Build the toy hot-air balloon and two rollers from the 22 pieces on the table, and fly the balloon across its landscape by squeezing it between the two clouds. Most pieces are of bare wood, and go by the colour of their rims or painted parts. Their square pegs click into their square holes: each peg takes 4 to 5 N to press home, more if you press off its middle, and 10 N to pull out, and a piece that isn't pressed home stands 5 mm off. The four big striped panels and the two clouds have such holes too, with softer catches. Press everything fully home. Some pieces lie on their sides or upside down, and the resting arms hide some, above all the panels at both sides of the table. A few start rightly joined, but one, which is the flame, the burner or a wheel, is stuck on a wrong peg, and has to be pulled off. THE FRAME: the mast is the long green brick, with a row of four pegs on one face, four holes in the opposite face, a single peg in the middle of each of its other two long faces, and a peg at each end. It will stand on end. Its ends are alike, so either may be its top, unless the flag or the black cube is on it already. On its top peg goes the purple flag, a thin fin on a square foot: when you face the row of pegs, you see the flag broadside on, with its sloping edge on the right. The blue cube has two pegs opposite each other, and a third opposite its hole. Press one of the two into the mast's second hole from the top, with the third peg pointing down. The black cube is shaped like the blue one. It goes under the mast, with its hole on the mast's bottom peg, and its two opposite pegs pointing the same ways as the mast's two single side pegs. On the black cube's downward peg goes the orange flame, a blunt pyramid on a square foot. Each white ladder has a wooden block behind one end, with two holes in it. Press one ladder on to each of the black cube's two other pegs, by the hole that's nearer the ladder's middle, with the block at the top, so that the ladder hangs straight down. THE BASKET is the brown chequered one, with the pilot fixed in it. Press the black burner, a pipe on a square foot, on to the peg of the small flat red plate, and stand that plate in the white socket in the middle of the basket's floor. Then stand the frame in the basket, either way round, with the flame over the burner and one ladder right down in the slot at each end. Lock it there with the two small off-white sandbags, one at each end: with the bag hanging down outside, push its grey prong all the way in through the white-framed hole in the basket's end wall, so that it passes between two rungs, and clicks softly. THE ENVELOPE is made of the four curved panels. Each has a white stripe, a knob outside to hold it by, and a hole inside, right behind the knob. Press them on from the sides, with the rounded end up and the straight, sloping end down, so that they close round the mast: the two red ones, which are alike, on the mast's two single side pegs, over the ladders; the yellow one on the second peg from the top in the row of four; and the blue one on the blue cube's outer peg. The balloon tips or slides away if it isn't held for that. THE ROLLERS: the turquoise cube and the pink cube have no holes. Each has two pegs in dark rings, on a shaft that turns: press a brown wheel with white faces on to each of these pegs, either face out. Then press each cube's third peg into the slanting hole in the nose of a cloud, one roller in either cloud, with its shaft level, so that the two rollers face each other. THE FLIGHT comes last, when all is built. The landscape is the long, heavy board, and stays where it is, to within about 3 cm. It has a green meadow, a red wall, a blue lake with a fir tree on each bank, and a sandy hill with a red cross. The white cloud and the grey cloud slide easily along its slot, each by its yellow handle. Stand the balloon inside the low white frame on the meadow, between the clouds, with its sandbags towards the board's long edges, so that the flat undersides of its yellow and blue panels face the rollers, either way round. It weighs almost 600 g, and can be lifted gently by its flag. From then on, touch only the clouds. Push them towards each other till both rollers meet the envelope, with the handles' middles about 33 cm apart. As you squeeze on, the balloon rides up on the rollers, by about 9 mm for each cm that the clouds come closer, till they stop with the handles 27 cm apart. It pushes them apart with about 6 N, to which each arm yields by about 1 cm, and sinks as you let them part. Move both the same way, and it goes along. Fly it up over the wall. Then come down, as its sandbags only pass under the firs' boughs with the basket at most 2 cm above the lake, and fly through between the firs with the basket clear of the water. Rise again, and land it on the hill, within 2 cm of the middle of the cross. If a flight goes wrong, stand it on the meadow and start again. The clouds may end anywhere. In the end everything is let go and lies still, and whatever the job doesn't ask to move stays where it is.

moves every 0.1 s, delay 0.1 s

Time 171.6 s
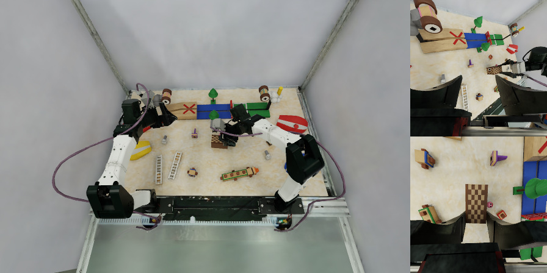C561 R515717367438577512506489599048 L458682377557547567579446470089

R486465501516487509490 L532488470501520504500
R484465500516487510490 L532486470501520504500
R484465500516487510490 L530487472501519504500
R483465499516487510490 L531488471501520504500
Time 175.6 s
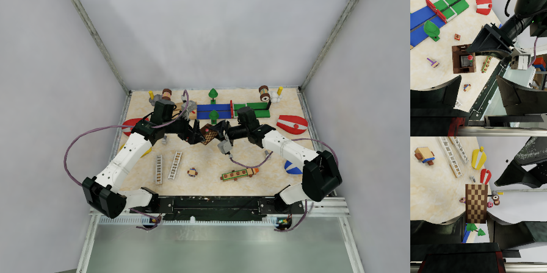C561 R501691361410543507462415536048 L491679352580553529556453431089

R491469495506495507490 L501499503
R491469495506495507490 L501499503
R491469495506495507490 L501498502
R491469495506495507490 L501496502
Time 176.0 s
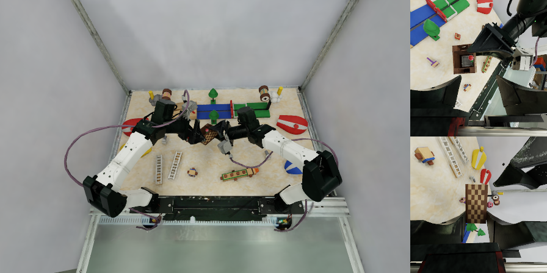C561 R501691361410543507462415536048 L491679352579554528556453432089

R500500500500500500490 L500500500500500500500
R500500500
hold
hold
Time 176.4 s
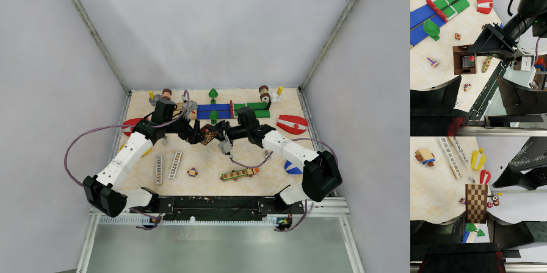C561 R500691361410542506463415536048 L491680353579554528556453432089

L499502507499497501500
L497505520498492503500
L496507526497490503500
L496504523498491502500
L495499515500494501500
L497494507502496500500
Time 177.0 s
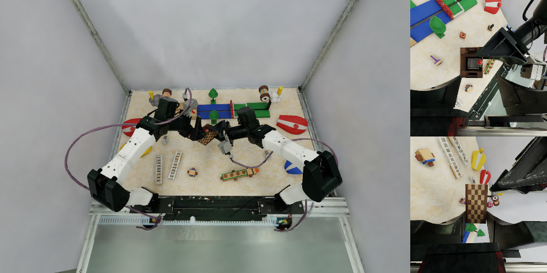C561 R500691361410542506463415536048 L490683358575558532563453438089

L498492505502498499500
L498492504
L498492503
L499492503
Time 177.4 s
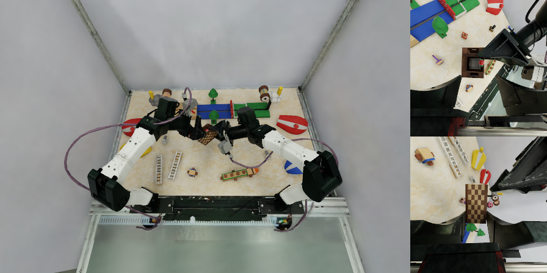C561 R500691361410543506462415536048 L490683359575558532563453438089

L498493503
L498493503
L498493503
L498493503
L498493503
L498493503
L498493503
L499494502
L500496500
L500498499
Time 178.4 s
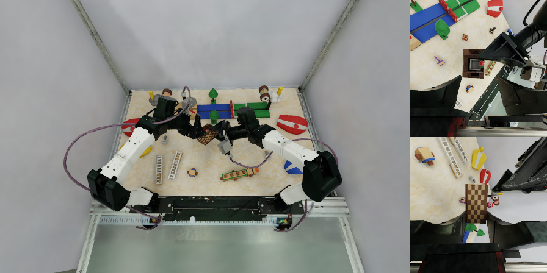C561 R500691361410543507462415536048 L490682360575557534564453439089

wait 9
R498492499502498502490
R494477497505496505490
R492470496506495507490
R492470496506495507490
R493471498506495507490
R494475499506496506490
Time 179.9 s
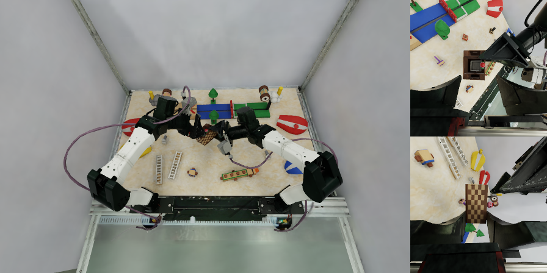C561 R500689360409541506463414535048 L490682360575557534564453439089

R495478500505497505490
R496479500505497505490
R496479500505497505490
R496480500505497505490
R496480500505497505490
R496479500505497505490
R496480500505497505490
R496480500505497505490
R496480500505497505490
R496480500505497505490
R496480500505497505490
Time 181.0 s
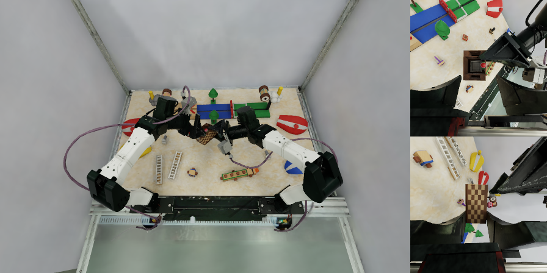C561 R499688360409541505463413534048 L490681359575557534564453438089

R496481500505497505490
R497484501504498504490
R499492501502499502490
R500498501
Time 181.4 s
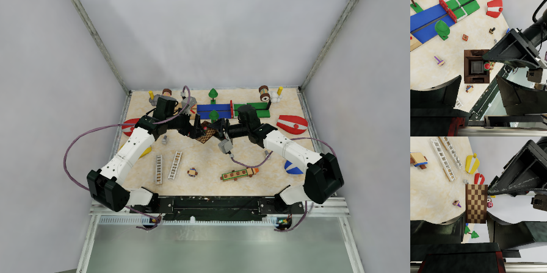C561 R498683360407536504467411530048 L490681359575557534564453438089

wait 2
R500501501 L506505503
R500500500 L511509505
L514511507499500501500
L512512509
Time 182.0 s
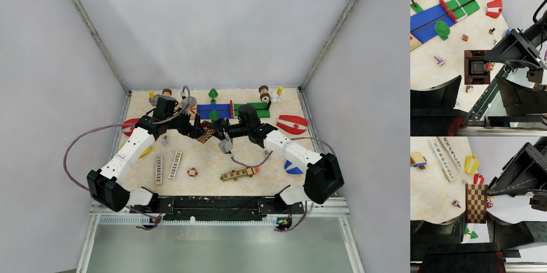C561 R498683360407536504467411530048 L491681360575556534563453438089

L512515510
L510514511
L510512512
L511512511
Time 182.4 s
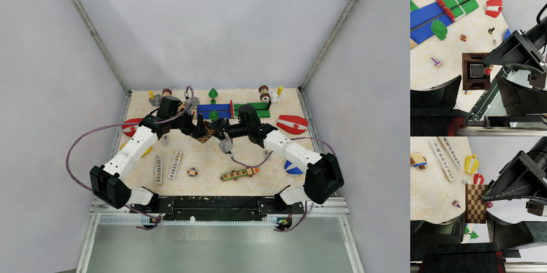C561 R498683360407536504467411530048 L493683360575557533563452439089

L510513512
L510514511
L508513510500498502500
L506511509
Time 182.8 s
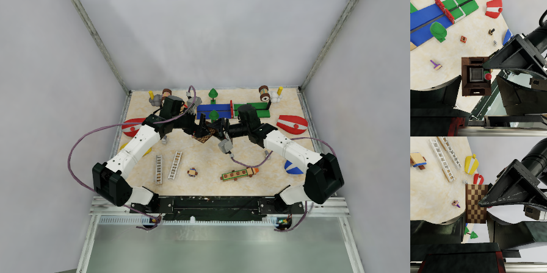C561 R498683360407536504467411530048 L495685362575557533563452439089

L504510507
L504509507
L504509506
L504509506
L503509506
L503509506
L503510506
L503510506
L503510506
L503510506
L503510506
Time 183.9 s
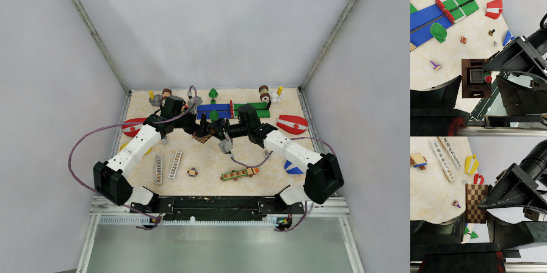C561 R498683360407536504467411530048 L496685363575557533563452439089

L502509505
L501507503
L500504502
L501503501
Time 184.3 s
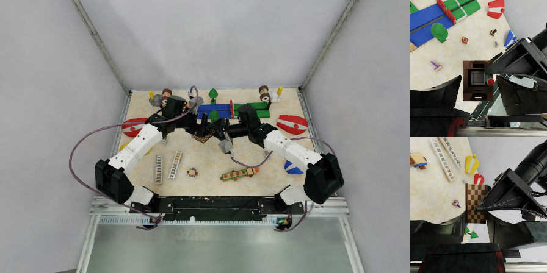C561 R498683360407536504466411530048 L496686364574558534564453440089

L501504501
L501504501
L500504501
L500504501
L500504500
L500504501
L500504501
L500504500
L500504500
L500504501
L500504500
L500504500
L500504500
L500504501
L500504501
L500504500
L500504500
L500504500
L500504500
L500504500
L500504500
L500504500
L500504500
L500504499
L500503499
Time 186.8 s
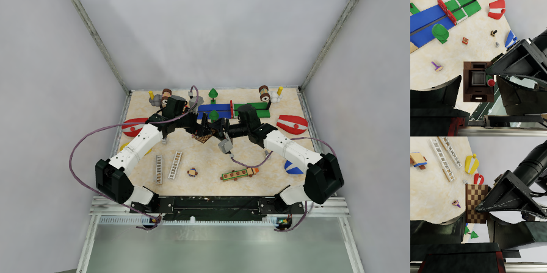C561 R498683360407536505466411530048 L497687364574558534565453440089

L500502499
L500502499
L499502499
L499502499
L499502499
L499502499
L499502499
L499502499
L499502499
L499502499
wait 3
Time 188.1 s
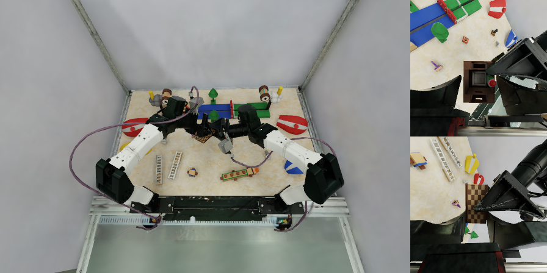C561 R498683360407536505466411530048 L497687364574558534565453440089

hold
L500499499500500500460
L500499499500500500460
L500499499500500500460
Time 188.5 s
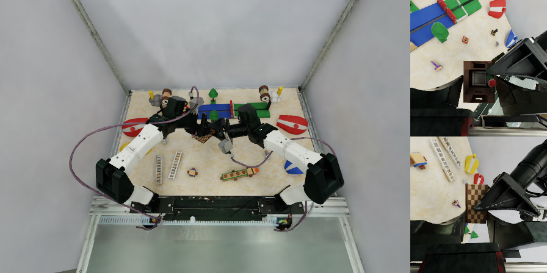C561 R498683360407536505466411530048 L497687364574558534564453440066

L499499500500500501460
L499500500500500501460
L499499500500500500460
hold
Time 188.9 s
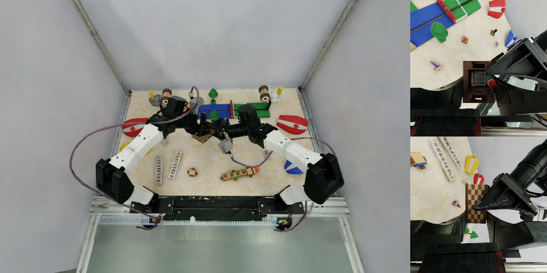C561 R498683360407536505466411530048 L497687364574558534564453440066

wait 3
R500500500500500501524
R500500500500500500524
R500501500500500500523
R500503499
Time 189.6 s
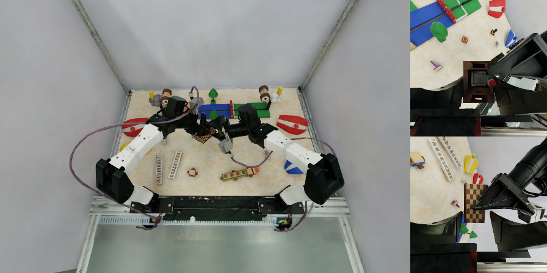C561 R498682360407535505467410529071 L497688363574559533565453440066

R500506499
R500507499 L501498501
R500507499 L501498501
R500507499
R501508499 L501498501
R501508499 L501498501
R500508499 L501498501
R500508499 L500498501
R501508499 L500498501
R500508499 L500498501
R501508499 L501498501
R500508499 L501498501
R500508499
R501508499
R501508499 L501498501
R501508499 L501498501
R512504499497500499500 L501498501
R524500500497500499500 L500498501
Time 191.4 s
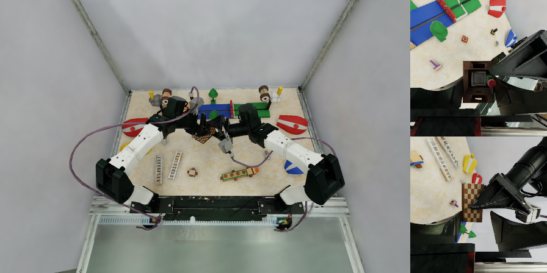C561 R498681360407535505468410528071 L497688363574559533565453440066

R534496499495502499500 L500498501
R540494498493504499500 L500498501
R537499496488509499500 L501498501
R534505495484513499500 L501498501
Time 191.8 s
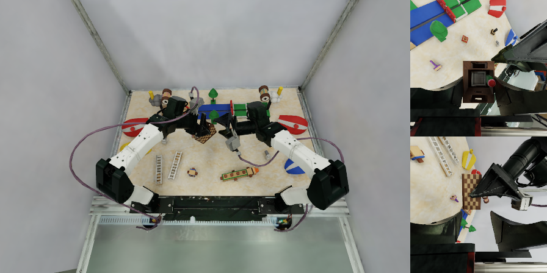C561 R508677361407534510470409529071 L497688363574559533565453440066

R533516498480516498494 L504506503504505501490
R535528500475519498494 L508514506507510502490
R536541504472522497493 L511520508509514503490
R536546506471524496500 L512524509510516502490
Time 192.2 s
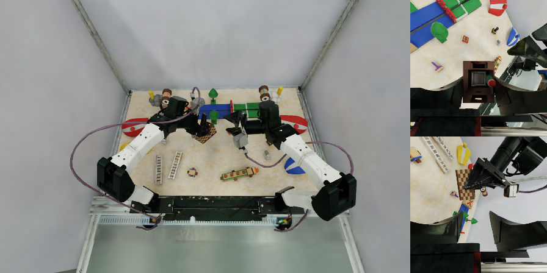C561 R517674362408533520478412542065 L497691365574560532563457435066

R536544506472524496495 L513524507511518502490
R537540507474524497500 L514523506511519501490
R538540507474525497495 L514524505511520501490
R538542505473525497500 L515525504511520501490
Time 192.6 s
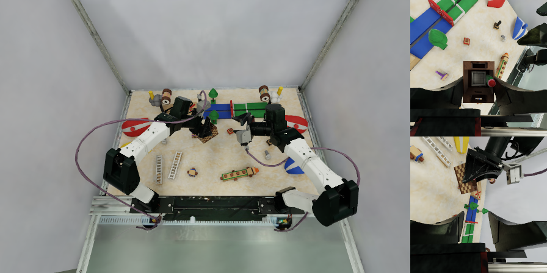C561 R526679365413537532488421560060 L500699369576560526554465423066

R537543504473525498495 L515525503511520501490
R538543504473525498500 L515523503511520501490
R539543504473526498495 L515523503511520501490
R539542503473525498500 L515522504511520501490
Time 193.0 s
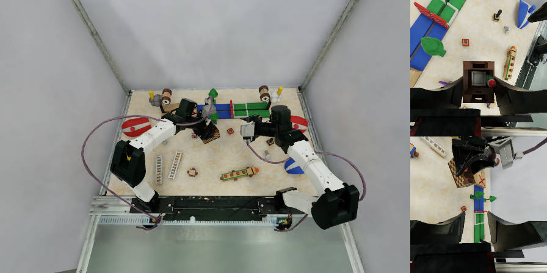C561 R536684368420543543503432573055 L503708371577561519541474413066

R538542502473525498495 L515519505512520500490
R538542501473525499500 L516516506512521500490
R538541501473525499495 L517512508513521499490
R538541502474525499500 L518512508513521499490
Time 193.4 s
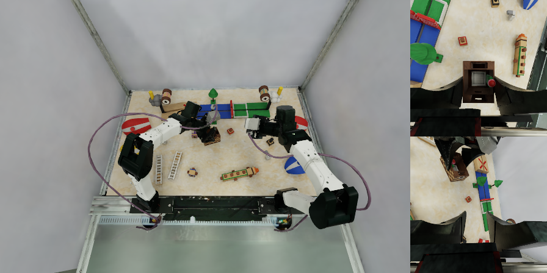C561 R545689370430550551519445581049 L506717372577563511527484405066

R538541502473526499494 L516514505512520499490
R538539503474526499500 L514517502511520499490
R538535503475526499500 L511517500509518499490
R539531504476525499500 L509516499508516498490
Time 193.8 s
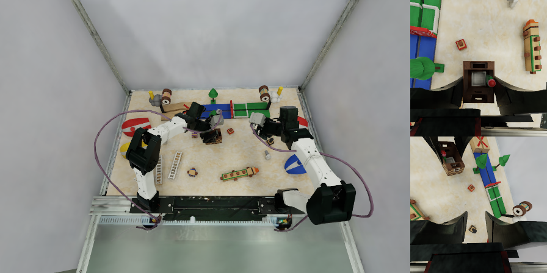C561 R555696372441560554537461584044 L508725374576565504511493401066

R538529504477525499500 L508514499506511497490
R538530503477525499500 L508513498504508496490
R538531501477525499500 L507515497502505496490
R538530500477525499500 L505520493499504497490
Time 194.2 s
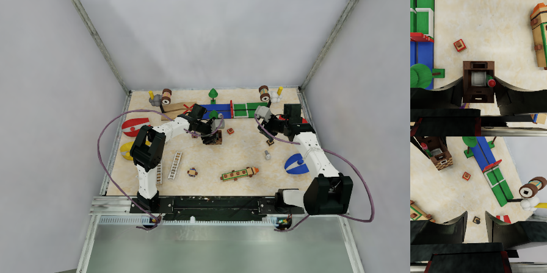C561 R565701375452568555555474580044 L509729376577564504504501400066

R538530500477526499500 L503519490497503498490
R538529500477526500500 L502513489496503498490
R537531499477526500500 L502506489497503498490
R536532497477526500500 L502502490497503497490
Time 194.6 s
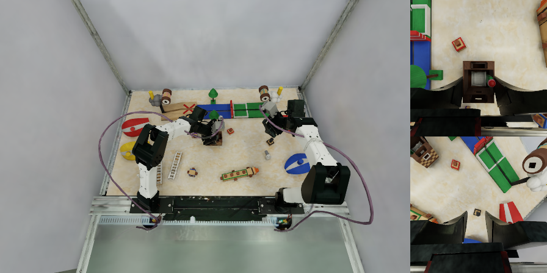C561 R575706378464577553571486569044 L510734377576564503504501400066

R529536495478523499500 L502502489497503498490
R522537493481520499500 L502503488496503498490
R516535492483516499500 L501503488496503498490
R512531491487512499500 L501503488496503498490
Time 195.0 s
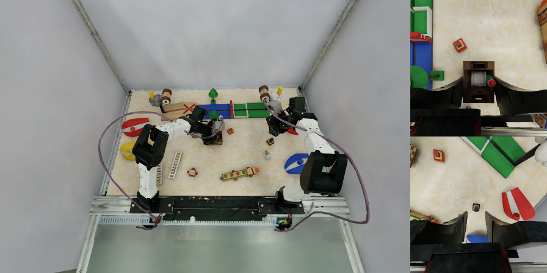C561 R581713378472584547582495558044 L510733377577564504504501400066

R510528492491509499500 L501503488496503498490
R508526492493507499500 L501503488496503498490
R508527492494506499500 L501503488496503498490
R507530490493505500500 L501503489496502499490
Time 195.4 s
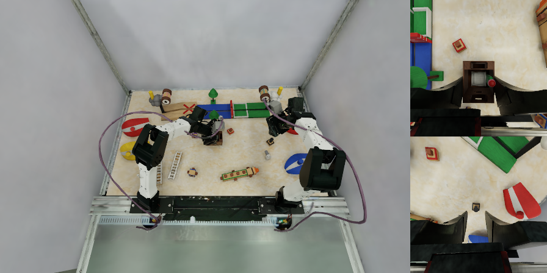C561 R582716379474585547584496554044 L510734376577563502502500400066

R507531489492504500500 L501502492497501499490
R507532490492504499500 L501500495
R506529489492504499500 L500500497
R506527489493504499500 L500500498
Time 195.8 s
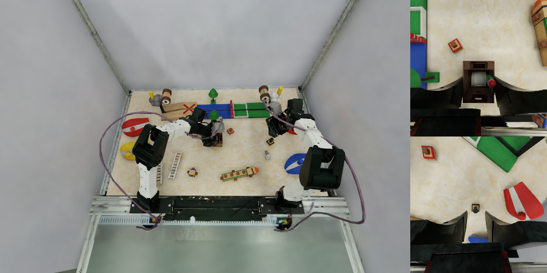C561 R582718379474585546584496554044 L510734374578563500501498400066

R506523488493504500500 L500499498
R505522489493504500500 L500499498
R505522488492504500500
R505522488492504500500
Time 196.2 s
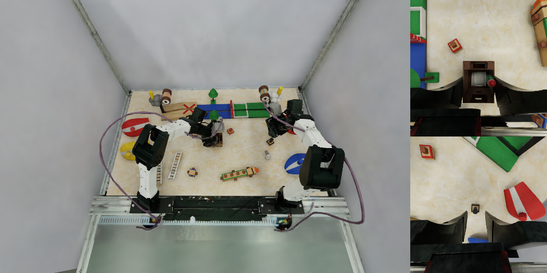C561 R582719379474585547584496553044 L510735374578563500501498400066

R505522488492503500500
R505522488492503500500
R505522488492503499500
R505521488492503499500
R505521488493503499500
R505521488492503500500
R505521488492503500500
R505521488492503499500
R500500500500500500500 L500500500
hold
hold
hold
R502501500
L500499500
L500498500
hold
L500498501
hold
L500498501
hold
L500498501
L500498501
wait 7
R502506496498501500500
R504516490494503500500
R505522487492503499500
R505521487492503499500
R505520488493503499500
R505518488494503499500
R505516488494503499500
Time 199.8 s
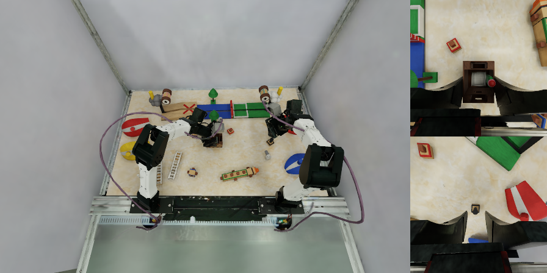C561 R582720379474585546585497553044 L510735374578563499501497400066

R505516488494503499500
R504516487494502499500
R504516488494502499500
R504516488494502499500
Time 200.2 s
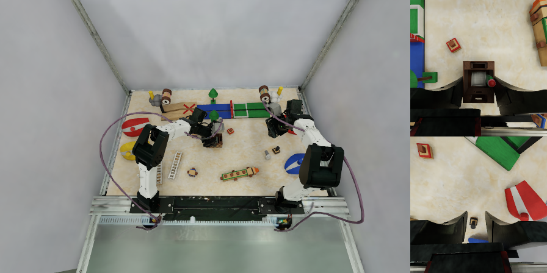C561 R583720379475585546585497553044 L510735373578563499501497400066

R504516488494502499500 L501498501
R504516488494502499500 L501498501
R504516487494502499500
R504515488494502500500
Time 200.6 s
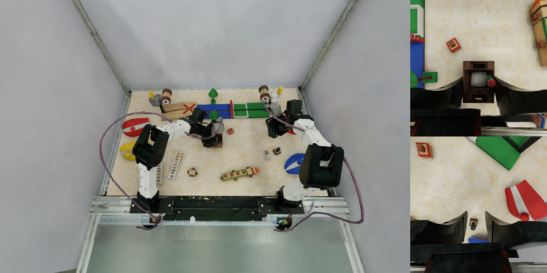C561 R583722378475586545585498552044 L510735373578563499501497400066

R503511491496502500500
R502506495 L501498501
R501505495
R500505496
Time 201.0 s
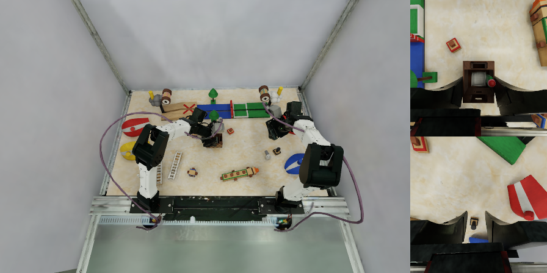C561 R583723377476587543586499551044 L510735374578563499501497400066

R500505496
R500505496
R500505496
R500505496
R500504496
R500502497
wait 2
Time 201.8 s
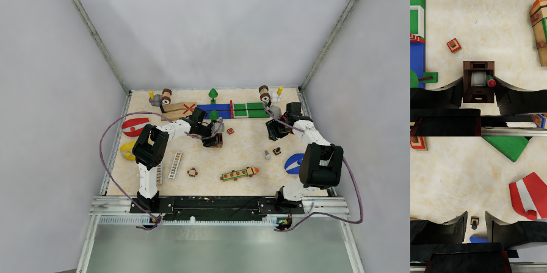C561 R584724376476587542586499551044 L510734374578563500501498400066

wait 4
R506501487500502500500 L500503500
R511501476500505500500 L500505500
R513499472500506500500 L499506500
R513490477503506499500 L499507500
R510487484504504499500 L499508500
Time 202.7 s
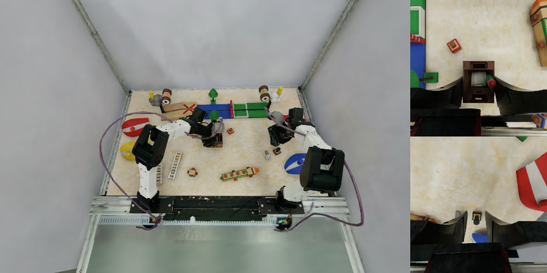C561 R587727368478588541589501546044 L510734374578563500501498400066

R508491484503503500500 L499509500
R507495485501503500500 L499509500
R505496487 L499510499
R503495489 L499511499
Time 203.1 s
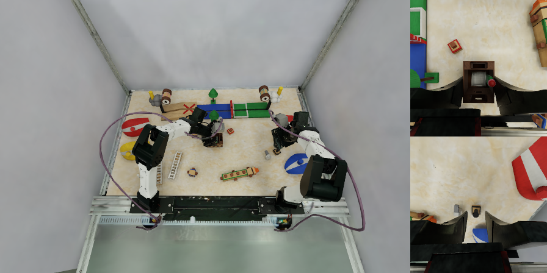C561 R589726364480588543591500542044 L510734374578562500501498400066

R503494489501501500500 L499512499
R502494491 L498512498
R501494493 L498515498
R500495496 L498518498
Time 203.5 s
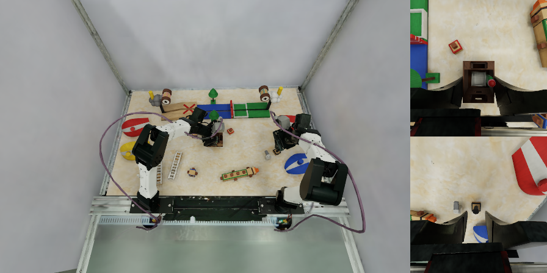C561 R590726362481588544591500541044 L511734374578562500501499400066

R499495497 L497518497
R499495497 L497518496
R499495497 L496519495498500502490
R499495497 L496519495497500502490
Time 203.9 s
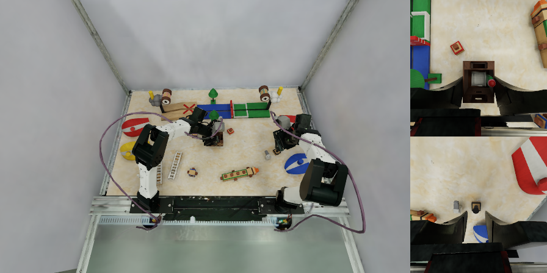C561 R590726362481588544591500540044 L511733375579561501501500400066

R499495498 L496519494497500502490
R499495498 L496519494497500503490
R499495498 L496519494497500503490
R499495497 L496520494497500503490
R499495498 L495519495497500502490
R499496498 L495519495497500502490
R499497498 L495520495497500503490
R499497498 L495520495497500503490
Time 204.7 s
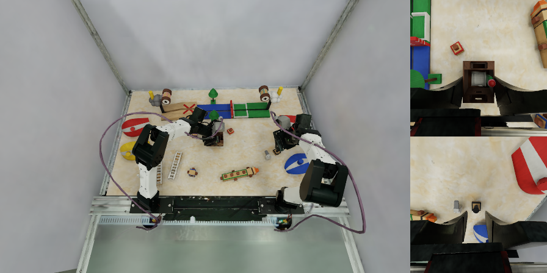C561 R590725362481588544591500540044 L511733375579561501501500400066

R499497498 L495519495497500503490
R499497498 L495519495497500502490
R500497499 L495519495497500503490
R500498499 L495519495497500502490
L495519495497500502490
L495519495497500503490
